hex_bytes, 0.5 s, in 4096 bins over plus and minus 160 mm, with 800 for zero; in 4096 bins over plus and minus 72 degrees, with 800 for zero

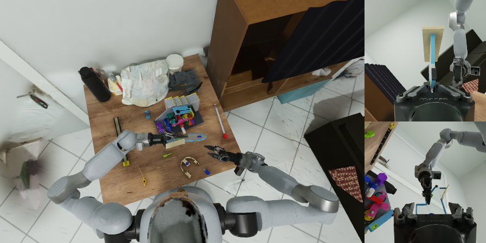R 117 1024 233, -93 -31 20, 11 -75 -66, 75. L 12 968 285, 100 -1 5, 5 62 -78, 5. Camera 1264, -1 93 36, 100 1 0

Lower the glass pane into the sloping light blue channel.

82184F8028F264B8D73FA7559119BD9197EA673FFF
